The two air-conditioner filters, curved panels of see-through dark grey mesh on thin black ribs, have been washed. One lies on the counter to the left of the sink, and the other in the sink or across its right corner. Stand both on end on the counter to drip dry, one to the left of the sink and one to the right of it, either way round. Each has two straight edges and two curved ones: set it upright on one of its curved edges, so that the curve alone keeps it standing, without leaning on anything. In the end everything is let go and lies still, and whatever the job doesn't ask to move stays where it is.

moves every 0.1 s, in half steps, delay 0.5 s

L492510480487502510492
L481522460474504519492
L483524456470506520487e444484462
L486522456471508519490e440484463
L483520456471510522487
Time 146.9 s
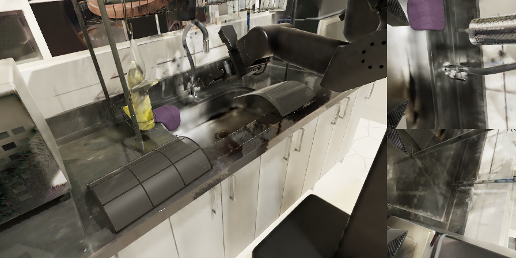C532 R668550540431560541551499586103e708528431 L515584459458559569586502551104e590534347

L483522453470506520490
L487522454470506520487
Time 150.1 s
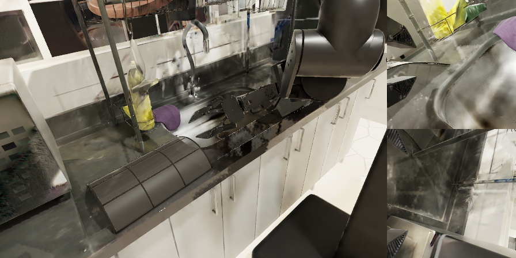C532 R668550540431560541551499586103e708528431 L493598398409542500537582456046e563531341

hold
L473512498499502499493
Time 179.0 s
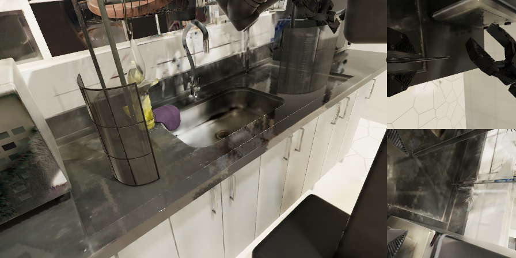C532 R668550540431560541551499586103e708528431 L645552499568562540552499414025e536517427

L454430483503500500516
L450432479503498500510
L454448483503498500506
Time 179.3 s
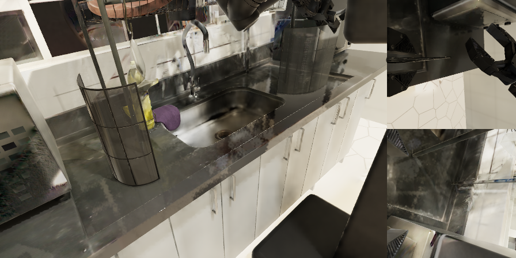C532 R668550540431560541551499586103e708528431 L645552499568562540552499414025e535517427

L464464488
L478486494
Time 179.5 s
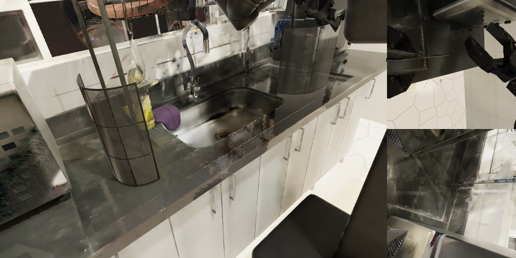C532 R668550540431560541551499586103e708528431 L643547497568562539551498414034e534516427

L492496500
hold
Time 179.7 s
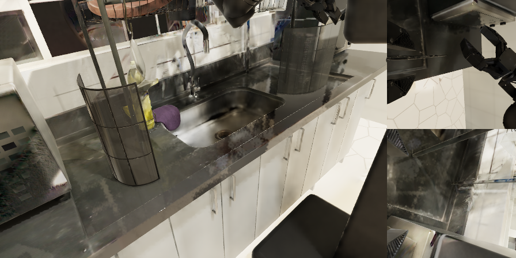C532 R668550540431560541551499586103e708528431 L637538493568562539551499414043e530513425

hold
hold
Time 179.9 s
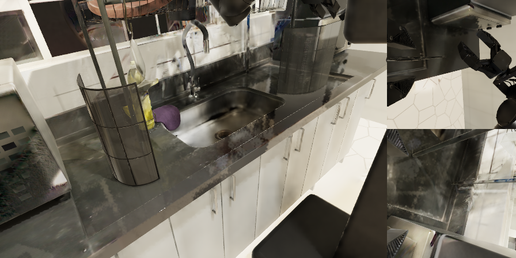C532 R668550540431560541551499586103e708528431 L634535492568561540551499414044e527512424

hold
hold
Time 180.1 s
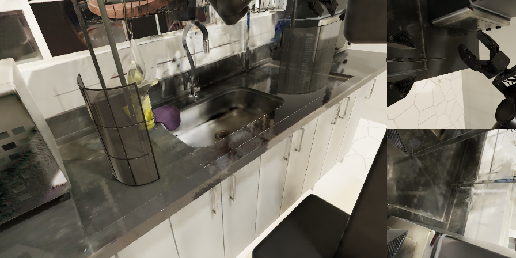C532 R668550540431560541551499586103e708528431 L634535492568561540551499414044e527512424

hold
hold
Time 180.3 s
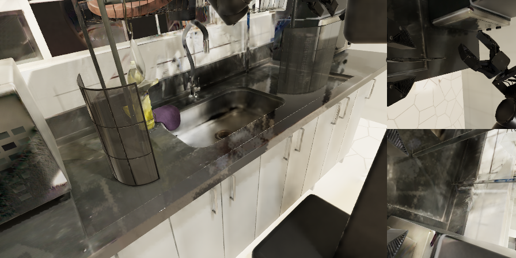C532 R668550540431560541551499586103e708528431 L634535492568561540551499414044e527512424

hold
hold
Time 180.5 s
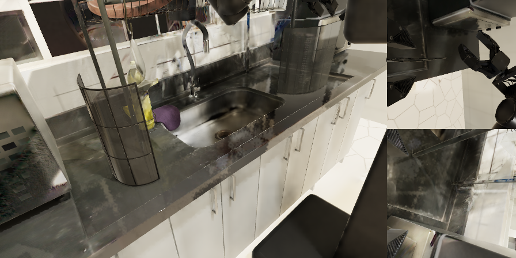C532 R668550540431560541551499586103e708528431 L634535492568561540551499414044e527512423

hold
hold
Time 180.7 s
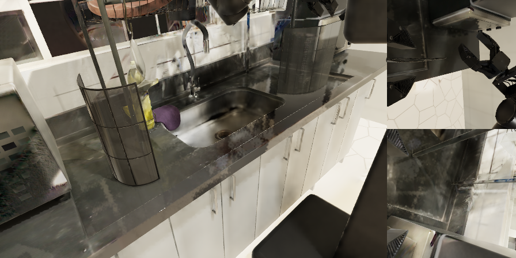C532 R668550540431560541551499586103e708528431 L633535492568562540551499414044e527512423

hold
hold
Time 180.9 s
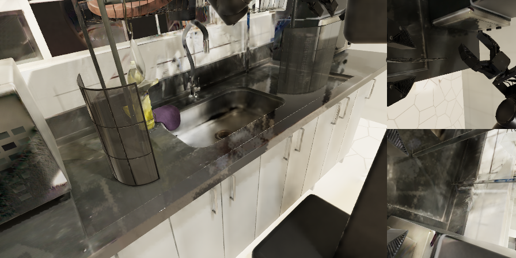C532 R668550540431560541551499586103e708528431 L633535492568562540551499414044e527512423

done
